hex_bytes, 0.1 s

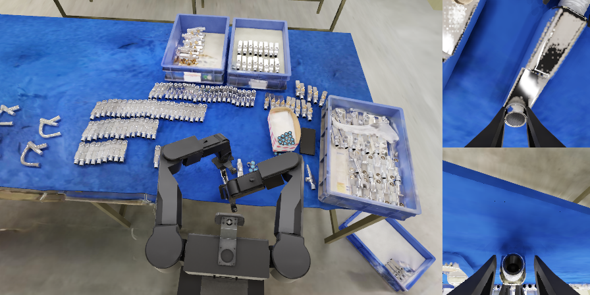R 43 1201 475, -13 87 48, -97 0 -25, 41. L 20 1192 588, 2 99 -10, -81 -4 -59, 22. Camera 1220, 1 86 52, 100 -1 0

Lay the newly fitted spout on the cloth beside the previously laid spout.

8008008008008008008E180480580E7F17FE7F8E48
